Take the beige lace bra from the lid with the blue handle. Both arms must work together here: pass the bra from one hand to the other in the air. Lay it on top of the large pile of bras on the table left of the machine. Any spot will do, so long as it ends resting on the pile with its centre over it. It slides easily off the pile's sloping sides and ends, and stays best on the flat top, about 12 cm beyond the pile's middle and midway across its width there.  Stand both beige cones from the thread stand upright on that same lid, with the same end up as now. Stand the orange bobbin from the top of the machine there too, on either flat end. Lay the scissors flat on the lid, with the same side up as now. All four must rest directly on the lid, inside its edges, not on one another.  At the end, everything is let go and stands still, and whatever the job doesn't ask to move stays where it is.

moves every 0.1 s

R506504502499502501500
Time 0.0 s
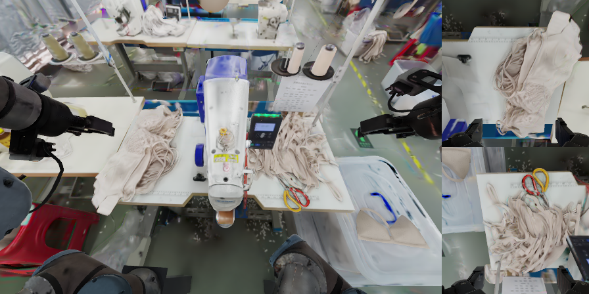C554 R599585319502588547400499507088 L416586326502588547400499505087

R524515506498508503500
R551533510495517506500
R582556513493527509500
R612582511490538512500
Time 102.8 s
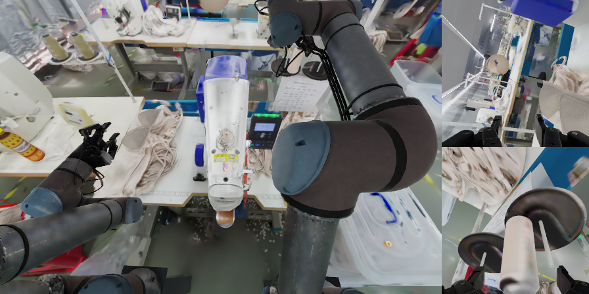C554 R580585429554577535446500584088 L398614356507518598519596481044

R500501500500500500460
R500500500500500500460
hold
R500500500500500500460
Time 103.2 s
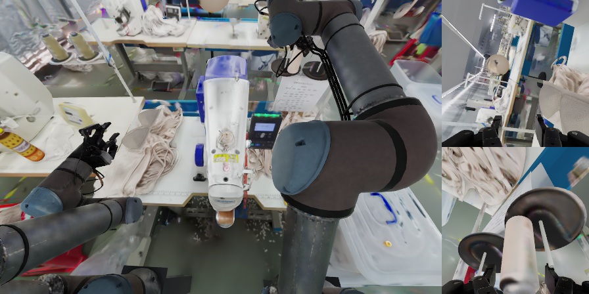C554 R580585429554577535446500584056 L398614356507518598519596481044

R500500500500500500460
R500499500500500500460
R500499500500500500460
R499490497500500500460
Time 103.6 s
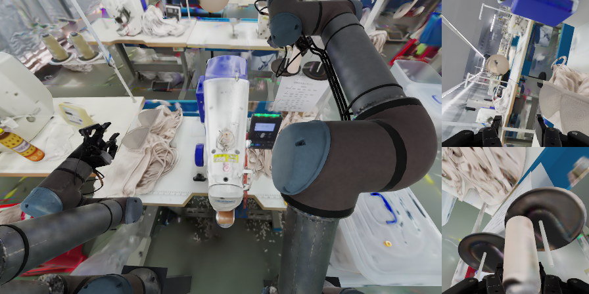C554 R580585429554577535446500584041 L398614356507518598519596481044

R498480495500500500460
R491470483500500500460
R484461472
R477454458
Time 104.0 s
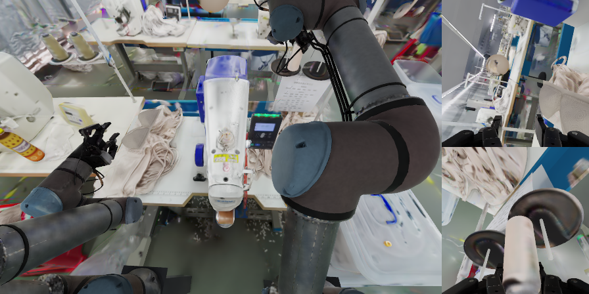C554 R578580426554577535446500584041 L398614356507518598519596481044

R471448447
R467446440
R465445436
R473457450
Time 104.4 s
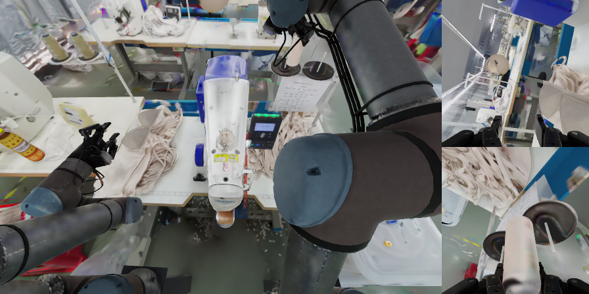C554 R571567413554577535446500584041 L398614356507518598519596481044

R473457449
R472456448
R471451442
R471447437
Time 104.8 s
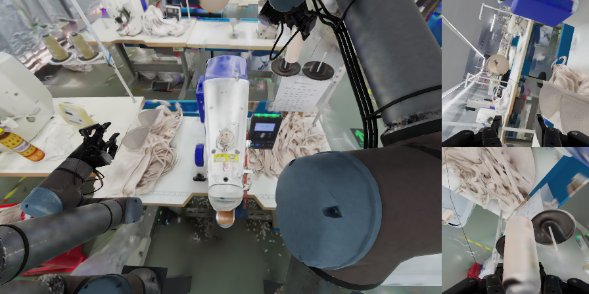C554 R564557401554577535446500584041 L398614356507518598519596481044

R476443432
R483454447
R487454445
R494453443
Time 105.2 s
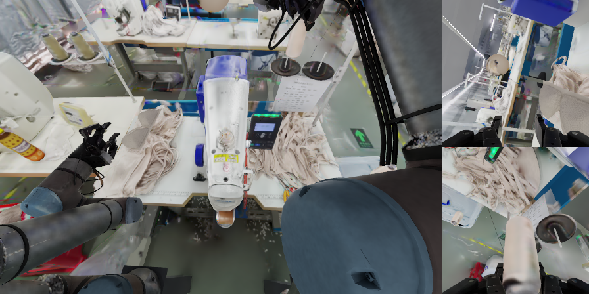C554 R559546387554577535446500584041 L398614356507518598519596481044

R499448437
R506445431
R507456446
R511456444
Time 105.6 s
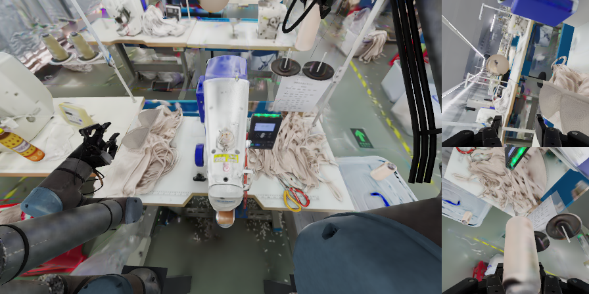C554 R560534372554577535446500584041 L398614356507518598519596481044

R514455443
R518451437
R519451437
R519452438
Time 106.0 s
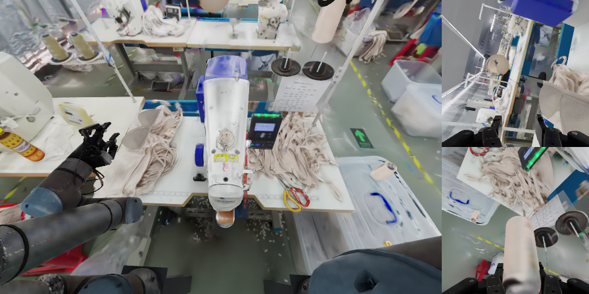C554 R563523359554577535446500584041 L398614356507518598519596481044

R516459446
R514465454
R510475467
R506484479
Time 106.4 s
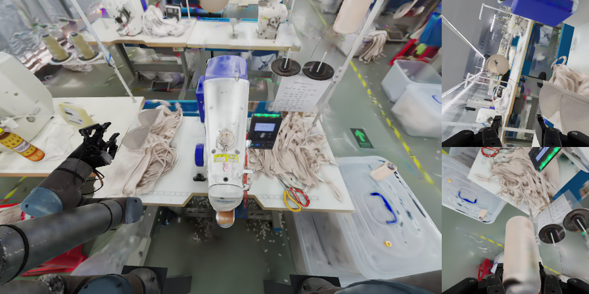C554 R567515348554577535446500584041 L398614356507518598519596481044

R504490488
R502494493
R501496496
R501497497
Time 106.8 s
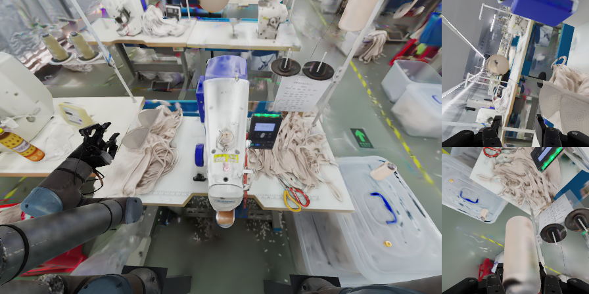C554 R567513346554577535446500584041 L398614356507518598519596481044

R501498498
hold
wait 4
R501503503
R505508509499500500490
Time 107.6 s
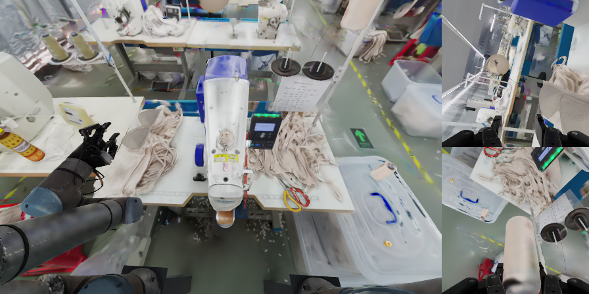C554 R568513345554577535446500584041 L398614356507518598519596481044

R511517519497500501490
R520529531495500502490
R531542544494500503490
R544557556492500504490
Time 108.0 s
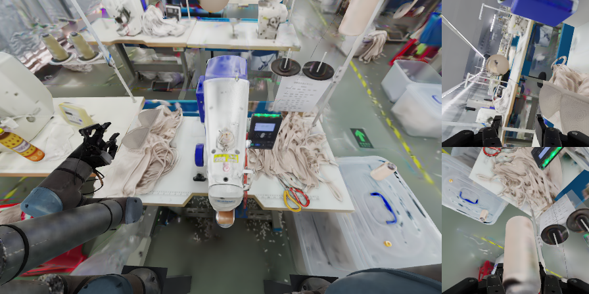C554 R572519351553578533446502584041 L398614356507518598519596481044

R559570564491499505490
R575584569490499506490
R562569554492499505490
R575579554492499505490
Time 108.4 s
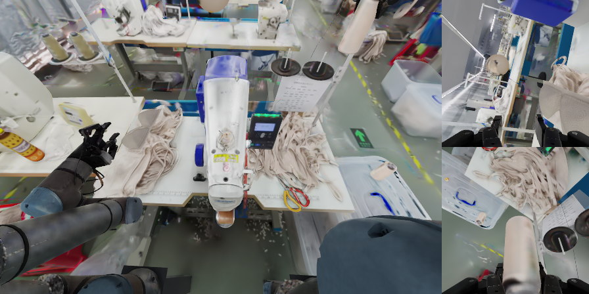C554 R587535367549583527445506583041 L398614356507518598519596481044

R590590552493498506490
R575574541494498505490
R593590540494498506490
R570568527496498505490
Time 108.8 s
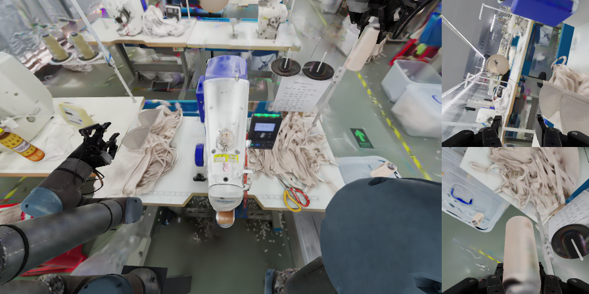C554 R606554378545586523444507582041 L398614356507518598519596481044

R591586525495498506490
R611604518496497507490
R594588512496498506490
R613605503497497507490
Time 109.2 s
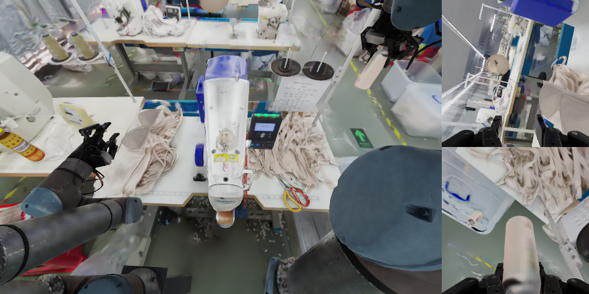C554 R629575383540589521442507581041 L398614356507518598519596481044

R584579498498498505490
R602597487499497506490
R577575487499497504490
R597595473500496505490
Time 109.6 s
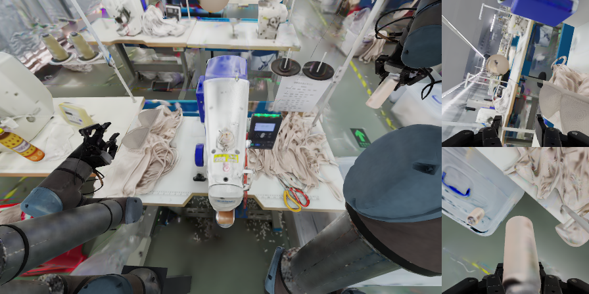C554 R651596381536591521440506579041 L398614356507518598519596481044

R574574476500497504490
R592593460501496504490
R570572466501497503490
R585591448502496503490
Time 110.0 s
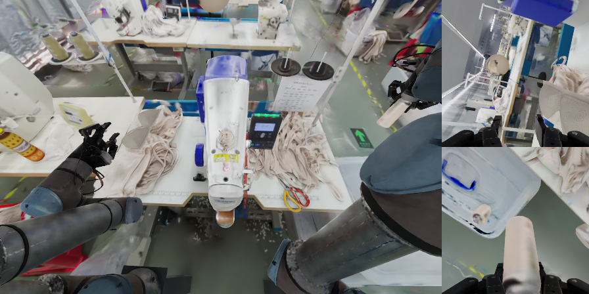C554 R671615374532592522437503578041 L398614356507518598519596481044

R564570458501497503490
R576588438502496503490
R556567450502497502490
R565583430503496501490
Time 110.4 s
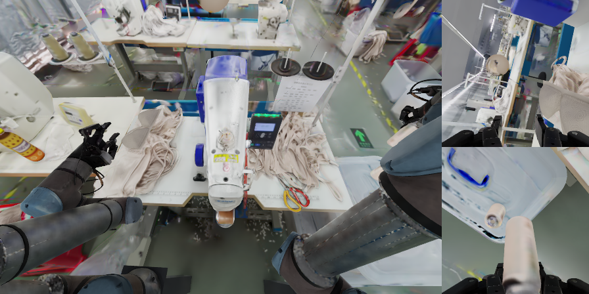C554 R688634362530592525435501576041 L398614356507518598519596481044

R567594412505496500490
R553577425504496500490
R551584410505496499490
R543584400506495498490
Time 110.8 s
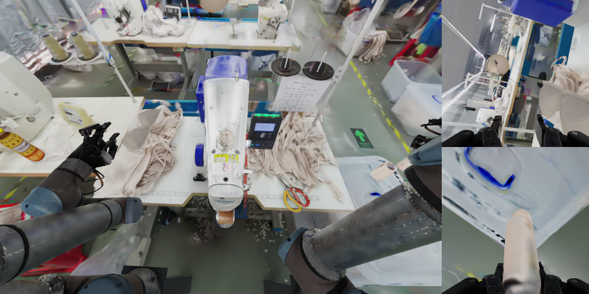C554 R703653343529591529432498573041 L398614356507518598519596481044

R532567418505496498490
R526568409505496497490
R517566405505496495490
R510565398506496494490
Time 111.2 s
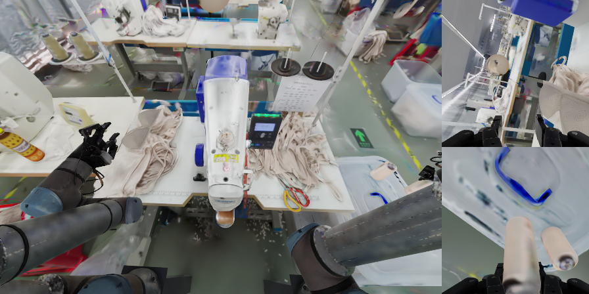C554 R711670320530589534430496571041 L398614356507518598519596481044

R501562397506496492490
R493554402506497492490
R486545411505497491490
R482536423504497491490
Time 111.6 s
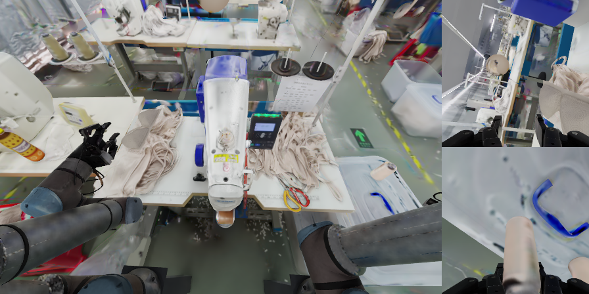C554 R710684297535585540427498569041 L398614356507518598519596481044

R481528435503498492490
R481521447503498493490
R483515460502499494490
R487510472501499496490
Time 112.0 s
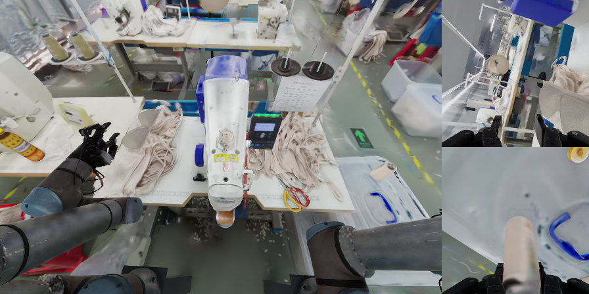C554 R706689283540581542426501567041 L398614356507518598519596481044

R491506483
R495504491
R497503495
R498502498
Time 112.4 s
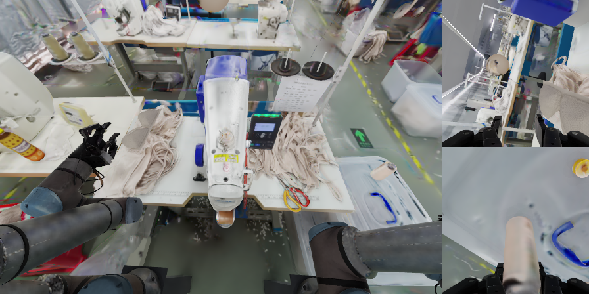C554 R705690279541581543426502567041 L398614356507518598519596481044

R499502499
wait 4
R500500501
R500501501
hold
R500502500
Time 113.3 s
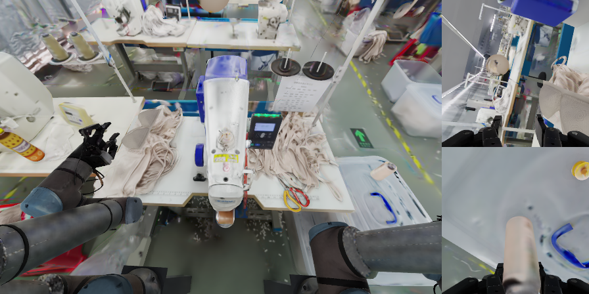C554 R704691279541581543426502567041 L398614356507518598519596481044

hold
R501502500
hold
R501502500
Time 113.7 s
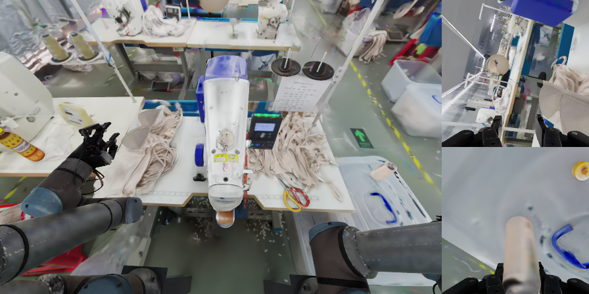C554 R704691280541581543426502567041 L398614356507518598519596481044

hold
R501502499
hold
R500502499
